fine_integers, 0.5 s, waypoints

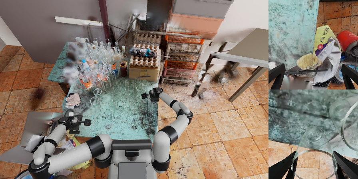R 512 -203 94, -1 0 -100, 99 11 -1, 55. L 241 384 197, 1 -1 -100, -100 2 -1, 89. Camera -185 5 1291, 56 -3 -83, -4 -100 1
51166,-20268,9352,-20865,-23418,39,5531,24056,38384,19653,21936,-22486,154,8886

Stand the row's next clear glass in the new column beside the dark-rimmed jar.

51070,-20378,12875,-20976,-23264,114,4564,24061,38421,19667,21951,-22454,103,8886
